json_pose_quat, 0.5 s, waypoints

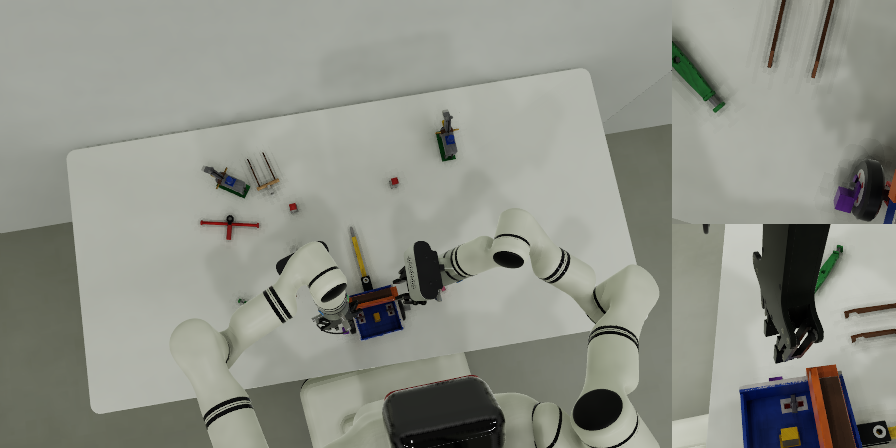R 262 -54 140, -6 50 -86, 98 -12 -14, 26. L 228 78 118, -24 -3 -97, 20 -98 -2, 22. Camera 222 81 1385, 16 -3 -99, -25 -97 -1
{"right": {"position": [0.262, -0.054, 0.140], "rotation": [0.219, -0.736, -0.625, -0.144], "gripper": 0.026}, "left": {"position": [0.228, 0.078, 0.118], "rotation": [0.004, 0.987, 0.102, -0.124], "gripper": 0.022}}

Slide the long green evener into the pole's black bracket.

{"right": {"position": [0.307, 0.006, 0.187], "rotation": [0.137, -0.787, -0.594, -0.090], "gripper": 0.027}, "left": {"position": [0.236, 0.122, 0.093], "rotation": [0.014, 0.966, 0.235, -0.104]}}
